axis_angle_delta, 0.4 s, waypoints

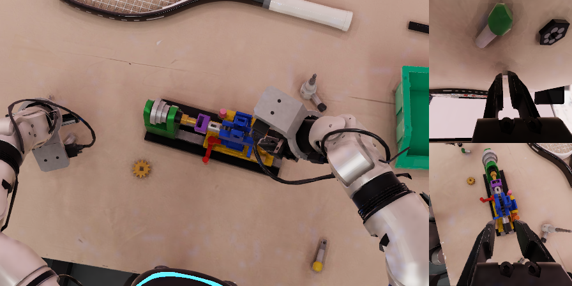R 340 -47 131, 17 57 -81, 95 -30 -1, 32. L 329 337 21, 40 17 -90, -43 90 -2, 8. Camera 81 -19 936, 27 6 -96, 22 -98 0

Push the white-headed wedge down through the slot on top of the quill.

right position: 1.2 0.8 0.0; rotation: 0.84 -0.24 0.49 18.8; gripper: 3.3
left position: -0.8 -1.3 4.1; rotation: -0.68 -0.16 0.72 5.8; gripper: 0.0
